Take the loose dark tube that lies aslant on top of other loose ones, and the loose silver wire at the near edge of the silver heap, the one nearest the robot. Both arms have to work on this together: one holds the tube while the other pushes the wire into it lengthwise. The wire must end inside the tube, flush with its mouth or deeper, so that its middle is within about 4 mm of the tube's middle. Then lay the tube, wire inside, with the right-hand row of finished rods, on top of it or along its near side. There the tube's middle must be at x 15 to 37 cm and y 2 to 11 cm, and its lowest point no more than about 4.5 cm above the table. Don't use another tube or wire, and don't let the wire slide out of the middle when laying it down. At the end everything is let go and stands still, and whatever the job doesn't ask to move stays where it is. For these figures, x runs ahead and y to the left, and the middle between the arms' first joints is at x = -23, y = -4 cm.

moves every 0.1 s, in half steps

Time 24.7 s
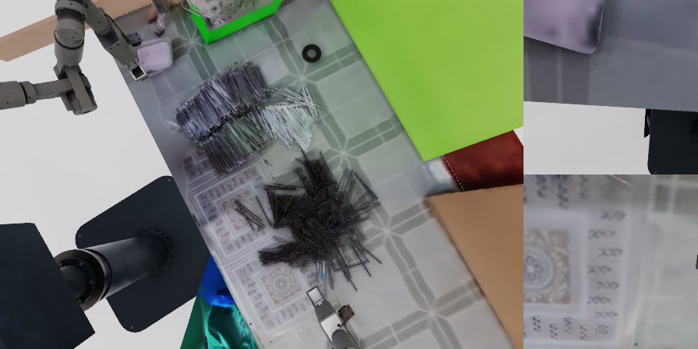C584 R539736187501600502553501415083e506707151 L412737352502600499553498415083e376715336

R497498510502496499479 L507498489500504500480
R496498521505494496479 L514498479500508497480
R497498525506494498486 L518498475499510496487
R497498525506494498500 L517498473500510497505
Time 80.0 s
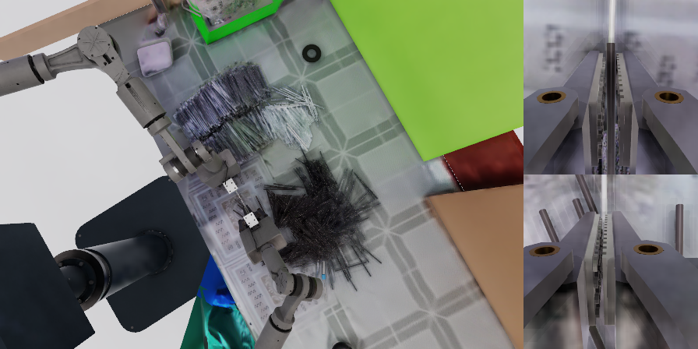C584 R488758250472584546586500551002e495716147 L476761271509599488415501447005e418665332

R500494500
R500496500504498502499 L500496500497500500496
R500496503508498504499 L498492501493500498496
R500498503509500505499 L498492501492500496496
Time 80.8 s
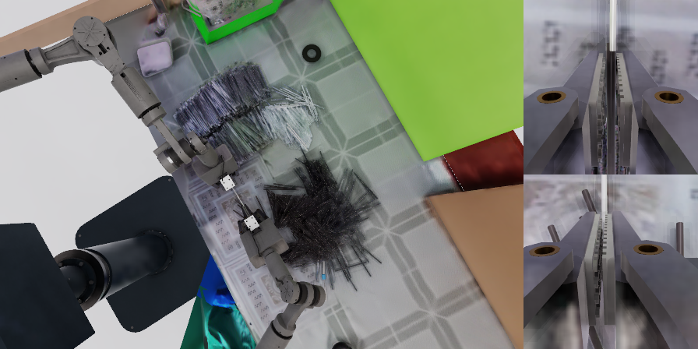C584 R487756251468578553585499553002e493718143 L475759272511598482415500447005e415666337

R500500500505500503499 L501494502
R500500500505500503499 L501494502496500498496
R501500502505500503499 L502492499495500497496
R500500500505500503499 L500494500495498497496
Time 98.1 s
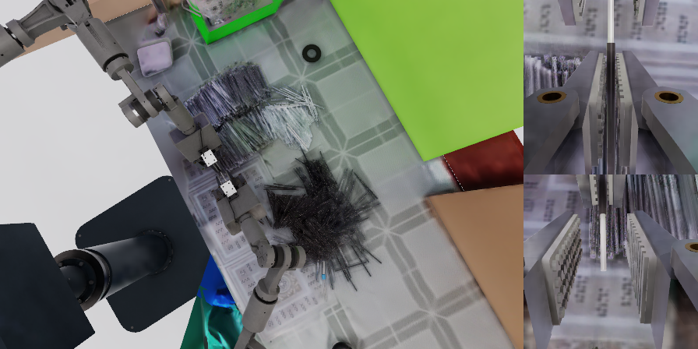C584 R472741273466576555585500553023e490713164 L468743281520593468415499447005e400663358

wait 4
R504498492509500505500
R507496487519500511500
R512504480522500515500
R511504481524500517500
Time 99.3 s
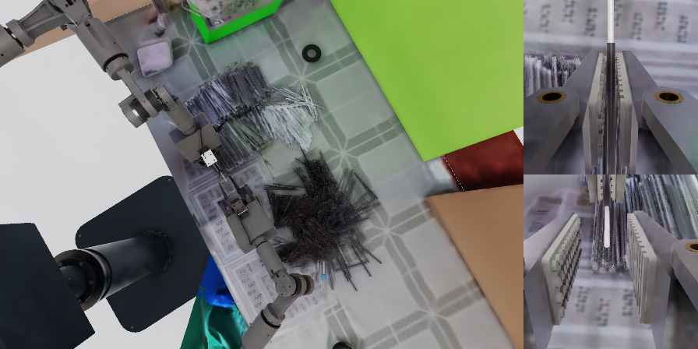C584 R474740269455552573585499553023e483723148 L468743281520593468415499447005e400663358

R504506489514500512500
R504504489514500512500
R504504489513500510500
R504502492512502508500
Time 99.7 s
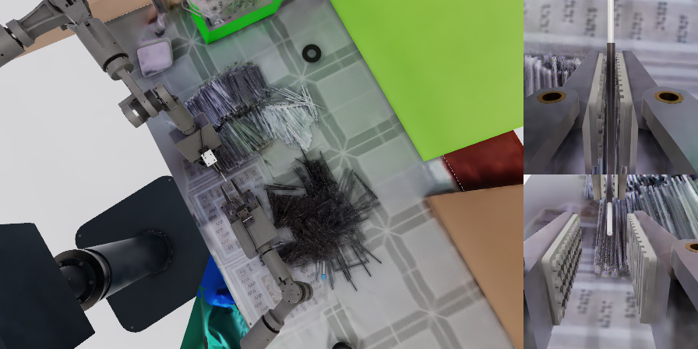C584 R475740267451540578584499554023e478726144 L468743281520593468415499447005e400663358

R502502496508502507500
R502504496507500505500
R502502493509500505500
R502504493509500505500
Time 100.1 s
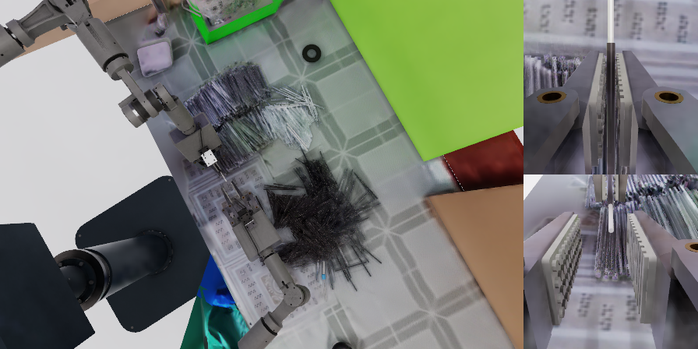C584 R476740266450533580585499553023e476727142 L468743281520593468415499447005e400663358

R502504496508500507500
R502502496508500507500
R502502496507500505500
R502504496507500505500
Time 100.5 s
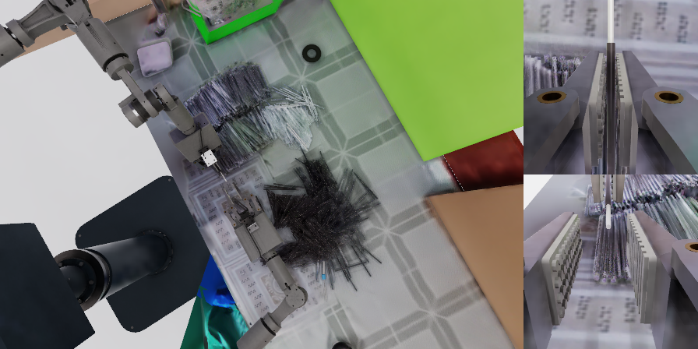C584 R476741266449526582585499553023e473728142 L468743281520593468415499447005e400663358

R499502498507500505500
R497502502507500505500
R497502502508500504500
R497502502507500505500e501500494
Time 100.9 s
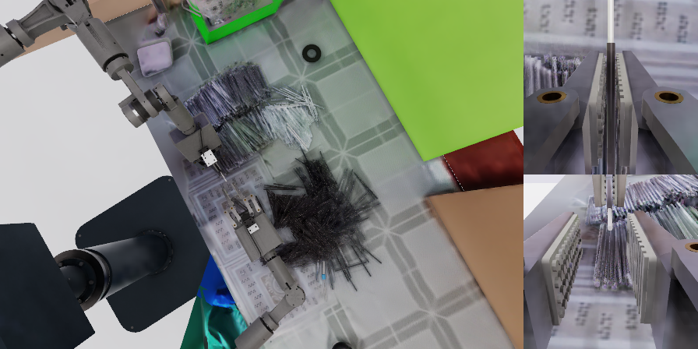C584 R476741266448520583585499553023e472728142 L468743281520593468415499447005e400663358

R498502504507500505500e503500495
R497504502508500504500
R497502502508500507500
R497502502507500505500
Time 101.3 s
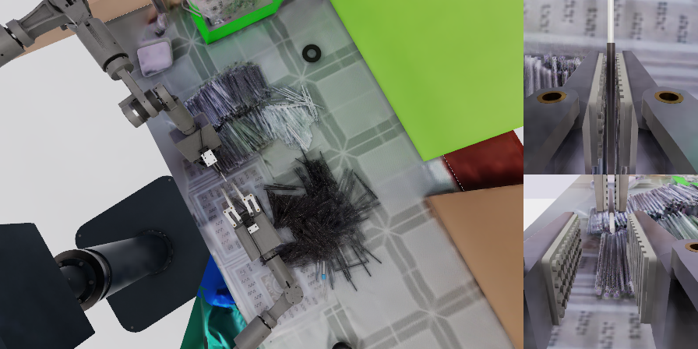C584 R475741266447514584585499553023e471729143 L468743281520593468415499447005e400663358

hold
hold
hold
hold
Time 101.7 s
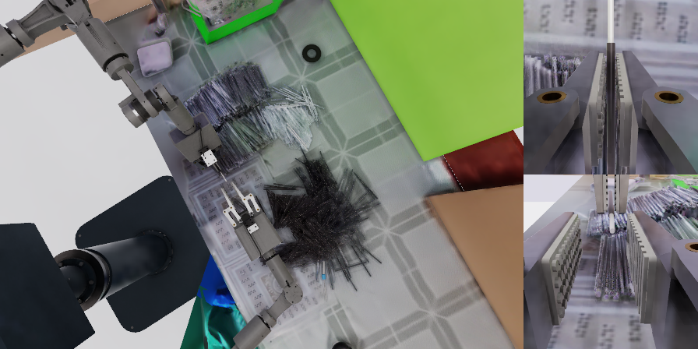C584 R475741267447513584585499553023e471729143 L468743281520593468415499447005e400663358

R500500500500500500477
R502500499500500500477
R498500501500500500486
R495500507
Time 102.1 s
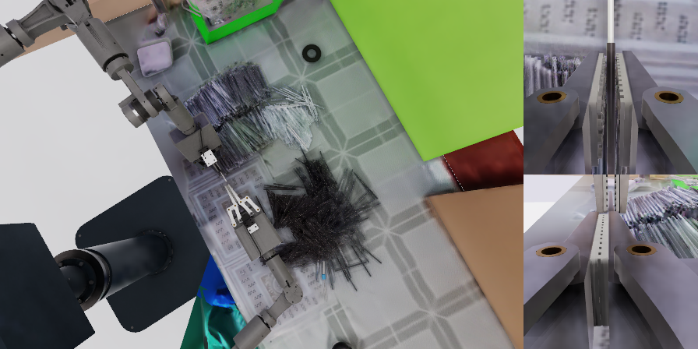C584 R475741267447512584585499553000e471729143 L468743281520593468415499447005e400663358

R491502515
R486502521e507496505
R484502525e508496507
R488504520
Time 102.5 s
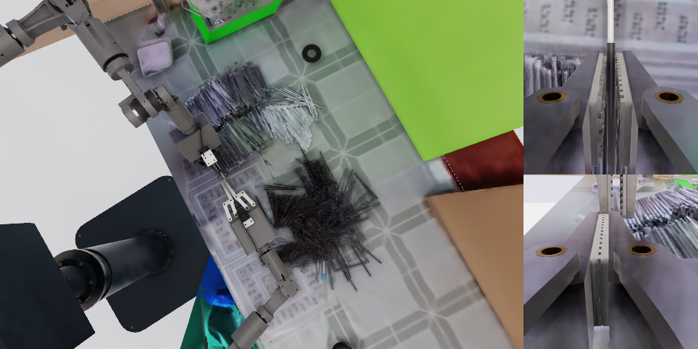C584 R472742271447512584585499553000e471728144 L468743281520593468415499447005e400663358

R488504520
R485502520
R487500518
R491502517
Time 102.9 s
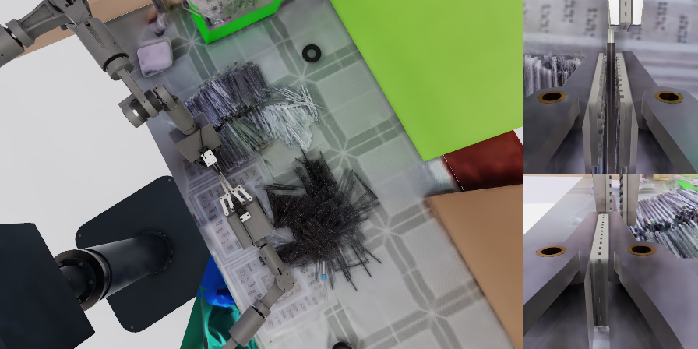C584 R470743274447512584585499553000e470728147 L468743281520593468415499447005e400663358

R490502516e510496503
R493500511e515496496
R497502502
hold
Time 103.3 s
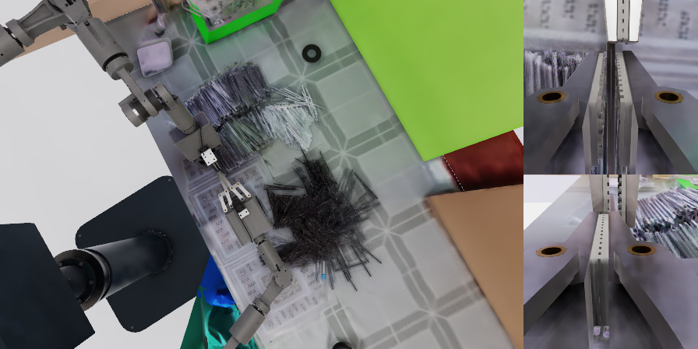C584 R469743276448513584585499553000e471728147 L468743281519593468415499447005e400664359

R503498495
R506498488
R507498489
R507500489
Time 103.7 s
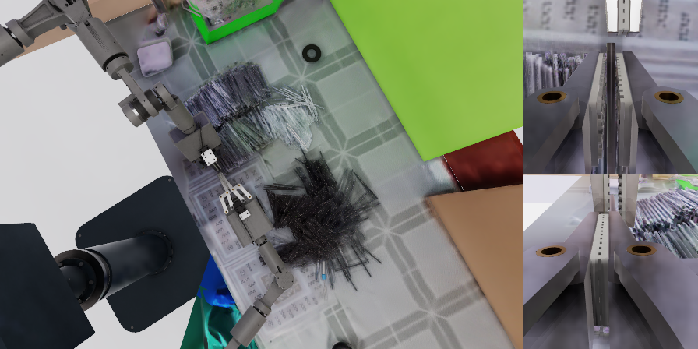C584 R470743275447513584585499553000e472728146 L468743281520593468415499447005e400664359

R505500493
R505500493e513498487
R504498492e514496486
R505500491
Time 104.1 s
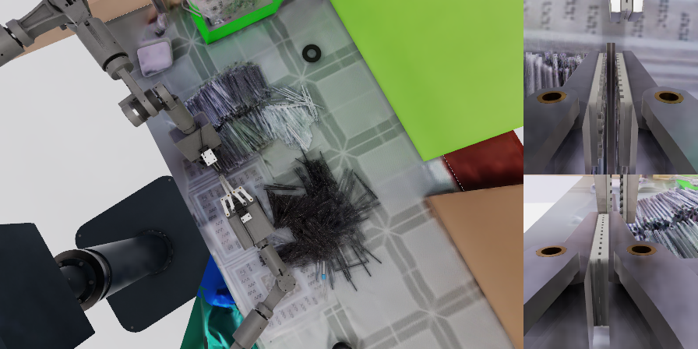C584 R470743273447512584585499553000e474727144 L468743281520593468415499447005e400664359

R505500493
R503500495
R503500495
R503500495
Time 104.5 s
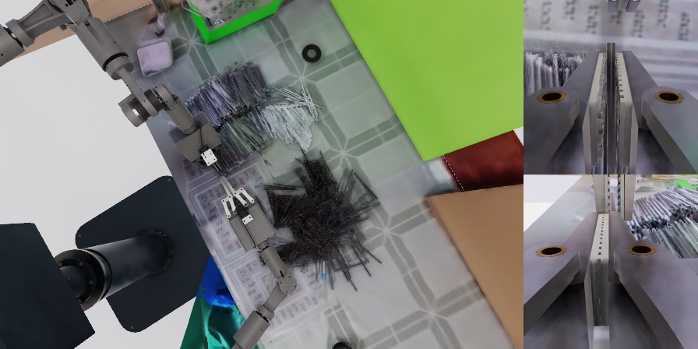C584 R471743272447513584585499553000e474727143 L468743281520593468415499447005e400664359

R505500496
R502500496
R502500496
R503498495
